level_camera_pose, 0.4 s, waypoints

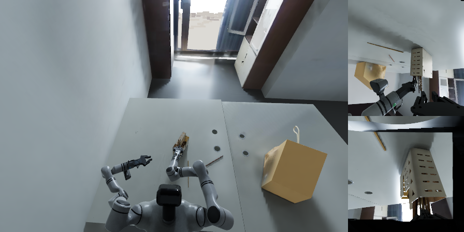R 43 1151 582, 20 50 85, -97 -3 25, 2. L -197 1122 464, 86 28 43, -47 7 88, 19. Camera 1349, 0 78 63, 100 0 0
R511788396520550585403497525002 L451781366586528543453507588019

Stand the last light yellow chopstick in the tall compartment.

R510786393519550585403497524017 L451781366586528543453507588020
